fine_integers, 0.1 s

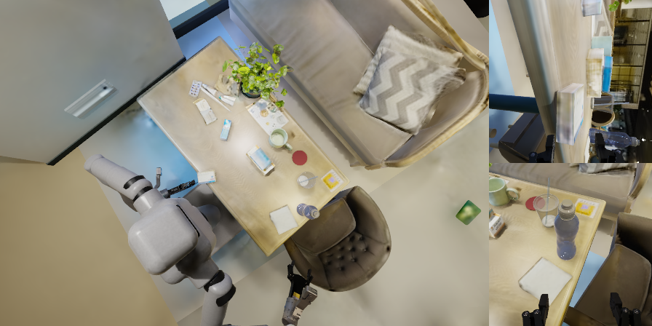R 253 -447 307, 75 29 -59, 35 -94 -1, 70. L 110 189 34, 93 -29 -23, 23 -6 97, 47. Camera 275 -44 1366, 10 9 -99, 74 -67 1
25300,-44668,30686,-26164,-4745,-13279,7000,10952,18941,3405,15270,11303,8826,4744

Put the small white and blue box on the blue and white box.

25300,-44669,30686,-26164,-4745,-13279,7000,11496,18816,2442,14954,11044,9039,4840
